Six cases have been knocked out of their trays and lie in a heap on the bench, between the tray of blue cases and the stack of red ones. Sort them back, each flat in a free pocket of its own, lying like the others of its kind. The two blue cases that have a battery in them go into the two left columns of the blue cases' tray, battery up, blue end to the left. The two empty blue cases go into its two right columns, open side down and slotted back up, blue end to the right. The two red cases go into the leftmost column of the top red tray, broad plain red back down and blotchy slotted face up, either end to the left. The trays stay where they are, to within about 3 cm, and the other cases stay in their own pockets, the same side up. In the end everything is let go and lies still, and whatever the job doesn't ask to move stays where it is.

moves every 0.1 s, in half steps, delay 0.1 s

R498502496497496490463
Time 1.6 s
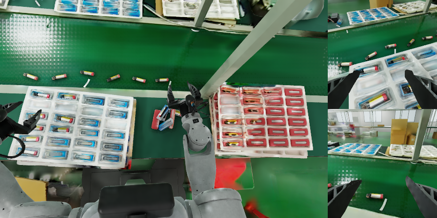C573 R544704333480527594598500521082e565693192 L400703302529558576593501463083e429693196

R495504492494494477463
R487506483487484459476
R484508477481478444494
R482504474481470438500
R476504474481464440500
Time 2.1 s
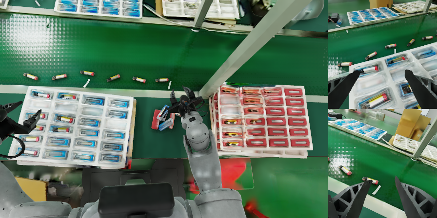C573 R543707328482546587589471534046e578690197 L400703302529558576593501463083e429693196

R480506472479460440500
R480504474481458442500
R484502477481454444500
R482506474478452446500
R486504477480448450500
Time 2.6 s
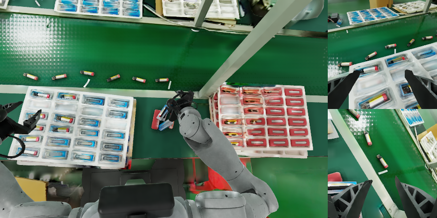C573 R538711320483572567545445570046e603675219 L400703302529558576593501463083e429693196

R480510472476444454500e532430601
R494504481478444454500
R488506479477442460500
R490506481477440464500
R488508479475440468500
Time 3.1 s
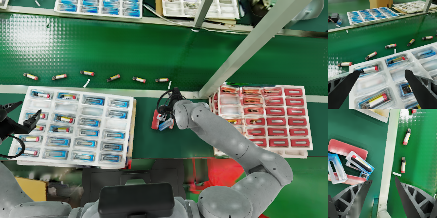C573 R534714312487591540480459589046e608662241 L400703302529558576593501463083e429693196

R486506479476438474500
R486508479474436480500e479472556
R490514481469440483500e477464560
R495518488469444485500
R496516496475460492500
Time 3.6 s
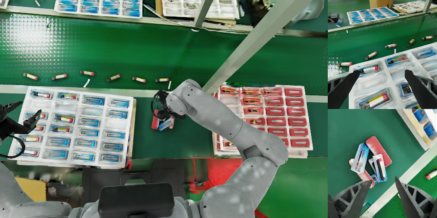C573 R530718304493600504423492563046e602655256 L400703302529558576593501463083e429693196

R502514502482476495500
R502508502492488497500
hold
hold
hold
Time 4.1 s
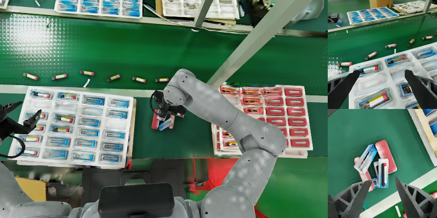C573 R530720304495600496416498555046e598652262 L400703302529558576593501463083e429693196

R498516498
R496530498498500502500
R495556494
R495572494498500502500e496498506
R495570488e495492510
R502556494
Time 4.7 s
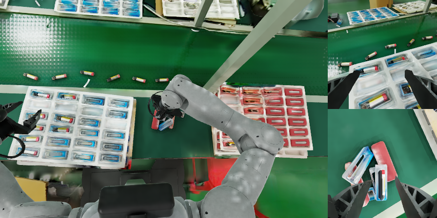C573 R528731303493600494416497555046e597653262 L400703302529558576593501463083e429693196

R500534498
R500522496
R500510500500498500469
R500504498498498500469e499488506
R500502500500500500482e499488506
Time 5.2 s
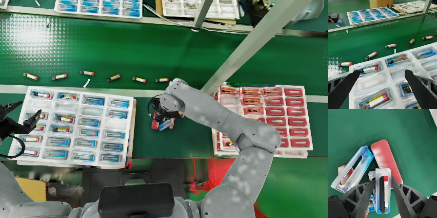C573 R529738303493600494416498554029e597654263 L400703302529558576593501463083e429693196

R500502502500500500490
R500500500500500500490
R500500500500500500490
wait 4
R500486500 L516500501498508500462
R502470500 L532498501496516502462
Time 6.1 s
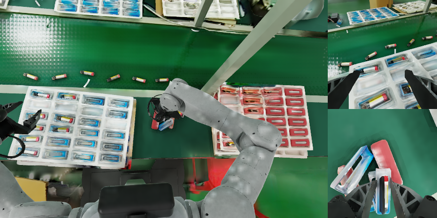C573 R529738303493600494416498554025e597652264 L400703302530558575593501462076e428692196

R496442504499502506490 L560496503494534501475e445474487
R490422505501506510490 L584494505494546499494e426464492
R469424509497514530490e531462487 L590500502496552500500
R449432508494522548490e536472473 L596498502498554496500
R447442510489528557490 L596492508503552490500e447474532
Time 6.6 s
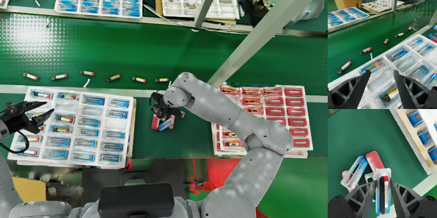C573 R523723303476597492422486561025e601647261 L420702302555560558573498432045e417687197

R431446504482530567490 L595488510509552489500e449474536
R433452504476530568490 L594496506511550487500
R435452505474528568490 L598492506513548483500
R435454507470524566490 L597490510518546477500e484490553
R435456505468520566490 L595490510520544476500e483488555
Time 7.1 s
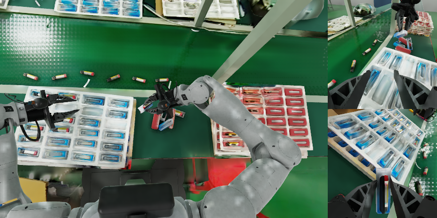C573 R504708303422562489458462582025e606651253 L446700303584545531535500406045e410684208

R433456504464516567490 L590492508520538474500
R433456504462514567490e458574496 L590490508524534472500
R433456506464510565490e444580501 L570492508518524475500
R438458503465504563490 L548494506511516483500e499494532
R453472504472500546490 L522496504507506493500e485486515
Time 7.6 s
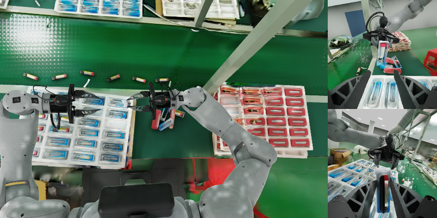C573 R487694304401501488489475596025e598666252 L467698305598520510507513401045e410684220

R469484505481500531490 L504500502
R487490507493502515490
R496498502 Le492492503
R502498502 Le492494503
hold
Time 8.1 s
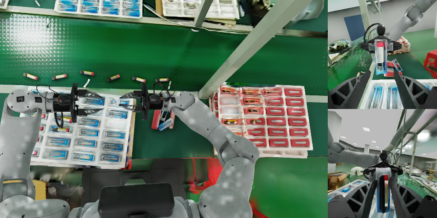C573 R481691304403480490492485599025e590673253 L468698305598518509506515401045e408682221

hold
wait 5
L516504501
L530506503498498500500
L548510502e492494497
L558512501498496500500e490492497
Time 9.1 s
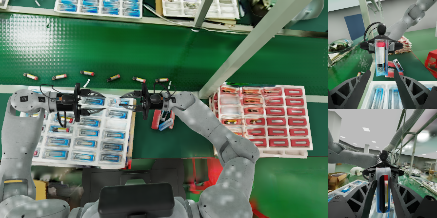C573 R481691304403480490493484599025e590673253 L472698306598518510507515401045e408682221

L542512498
L526508496
L514506499498500500469
L506502499498502500469e494494503
L502502500500500500481e492492503
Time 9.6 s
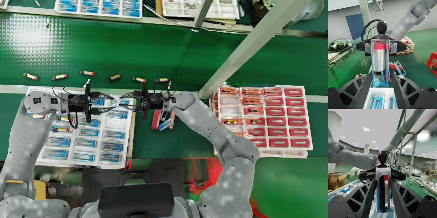C573 R481691305403480490493484599025e590673253 L480700306598518511508514401029e407682221

L500502500500500500489
L500502498500500500489
L500502498500500500489
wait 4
R500500500500500500516
R500500500500500500516
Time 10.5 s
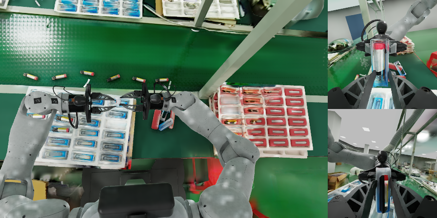C573 R481691305402480490493484599027e590673253 L480700306598518511508514401026e406681221

R500500502500500500511
hold
hold
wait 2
R514502501
R526506502
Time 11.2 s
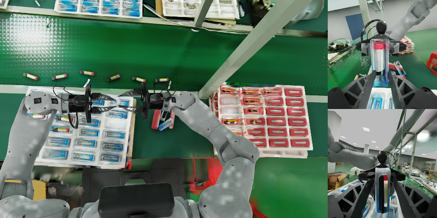C573 R481690304403480490493484598039e591673253 L480700306598518511508514401026e406680221

R548516502499500486508 L484500501500500504490
R562524499498498474508 L470498499499500506490e470472501
R561530489500494454505 L436506501498500526490e446446503
R552536478499490438500 L406518500496502546490
R550528478500490432500 L387522505497502562490
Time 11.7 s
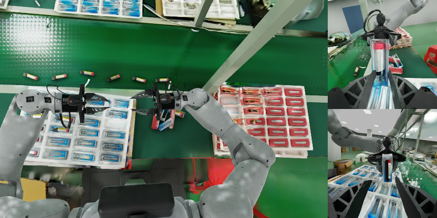C573 R494697303401506487486489598047e599665251 L471702305595531510506513401026e399674221

R550530478498490428500 L381528508496500572490
R552530480498490428500 L377526508496502574490
R552528484500488430500e504466518 L379526506494504574490
R553528488498488430500e489474531 L381524508494504574490e475434530
R549524494498490432500 L383520512496504574490e483442533
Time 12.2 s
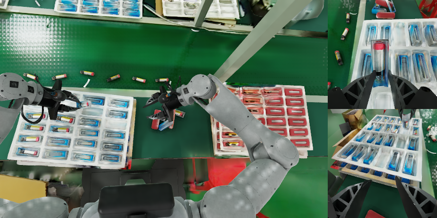C573 R509708298429566477475507597047e606650254 L440712306556583504496507400026e389658226

R550530498498490430500 L395524511496504572490
R552530500498490430500 L417526511496504566490
R556532505496490429500 L457526506496502546490
R558532507496490429500 L490520505498502528490
R556534507496490429500e409428577 L498508506499502514490
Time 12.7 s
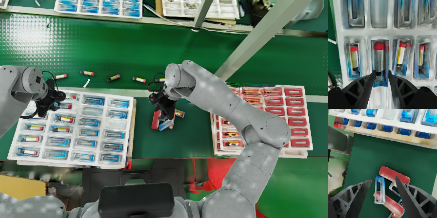C573 R524716297486594469478527594047e594642269 L418720306504600498492499400026e388650233

R550532504494490431500e387410577 L503498506
R542524508499492446500 L502496504e494476505
R530518507499496462500 Le494472505
R514512501500500482500 L494492505
R508504503501500494500 L498494506
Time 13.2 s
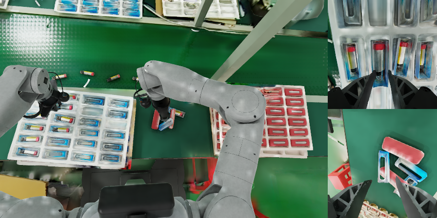C573 R532723297530589466488539591047e573629283 L419721306500600497491497400026e388647236

R504500502
hold
hold
hold
hold
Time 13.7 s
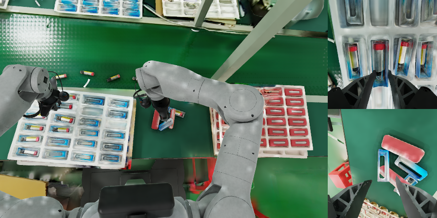C573 R533723298532589466488539591047e572628283 L419720307500600498491498400026e388647236

hold
hold
R506510497 L500506500500500502490
R511520493502500502500 L500512500
R515538483504500502500 L502522500500500504490
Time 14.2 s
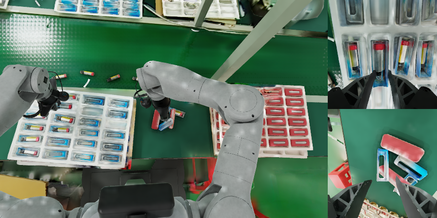C573 R533724298531589467488538592047e572629283 L418721307499600498492498400026e388646236

R518548479504500502500e512504495 L504530500
R514542479e502498500 L506532497e501492508
R515532487 L502532496e499488508
R507522491 L496518502
R503516490 L498512502
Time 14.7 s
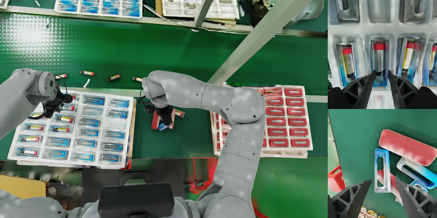C573 R537733294530590469488536592047e575630282 L419728307498600498492498400026e388646238

R502508496500498502466e492486503 L502508500
R500502498500498500466e490484503 L504504498
R502498502500498498479 L504502498
R498500500500500500488 L504502498
R498500500500500500488 L504502498
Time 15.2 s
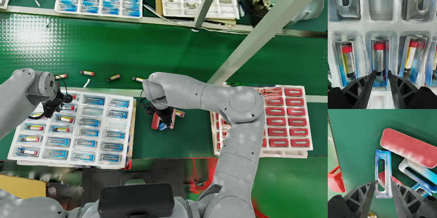C573 R537735293530590468487537592027e574629283 L418729308498600498493498400026e388646238

R500500498500500500488 L502502498
hold
hold
hold
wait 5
R498486502 L500500500500502500514
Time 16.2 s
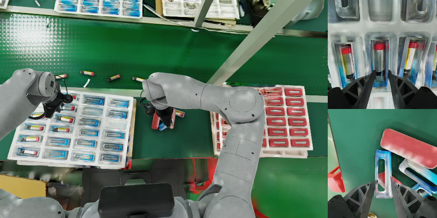C573 R537735293530590468487537592027e574629283 L419729307498600498492498400026e388646238

R496470504 L500500500500502500508
R489444507502502504490 L500486498
R483426511505504510490e515434491 L502470498
R467426511516512527490e559442471 L520438502503494484510
R463434511525520540490 L538416501505490466510e480460476
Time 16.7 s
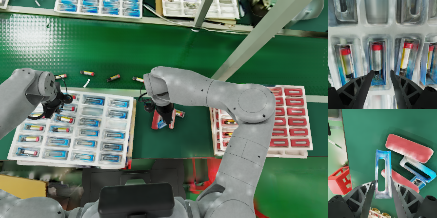C573 R534723294523593470488533594027e579622280 L420725306500600497491497400035e388645237

R452440502525526556490 L558410497503484446506e477460462
R444444499525528564490 L575410494502480432500
R444446495520530568490 L581412491498480426500
R444446495518530568490 L584418485492480425500
R446446497516528568490 L584420485490482425500
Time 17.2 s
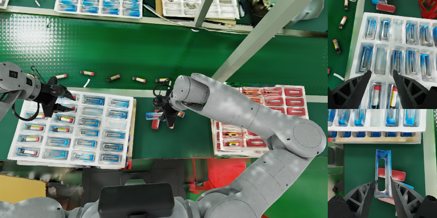C573 R521708296466594493503509600027e607626259 L442702304556583500505497400043e383639229

R446446495512526569490 L586422483488484423500
R450448496508526571490 L586424483484486422500
R452450496506524571490 L586424481482490422500
R452452494502520570490 L586426483482494424500
R453454492500518572490 L586428483482496426500
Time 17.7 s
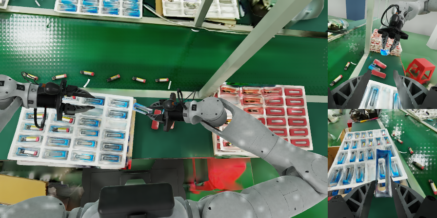C573 R506692297416552516522507597027e618634238 L465679300597524503508479403043e383641224

R456458496498514572490 L567448486486498447500
R454460496498510572490 L545470488491502465500e516548501
R454462496498506570490 L523484494498500482500e510532499
R456466494496502568490e456586546 L508498499499500494500
R466476495498500550490e461576531
